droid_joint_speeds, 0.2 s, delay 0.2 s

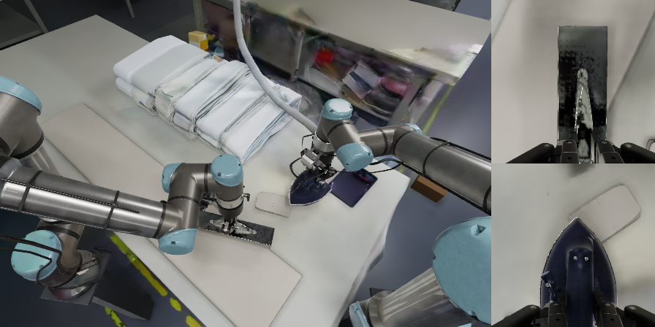R joints 109 -87 114 -117 -90 60, 400 -239 146, 0 0 -100, 66 75 0, 31. L joints 7 -79 110 -122 -90 15, 195 24 113, 0 0 -100, 99 -13 0, 17. Camera -165 -65 918, 61 8 -79, 12 -99 0

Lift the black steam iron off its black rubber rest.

[-0.47, 0.05, 0.01, -0.05, 0.00, -0.59, 1.00, 0.20, 0.48, -0.68, 0.20, 0.00, 0.20, 1.00]
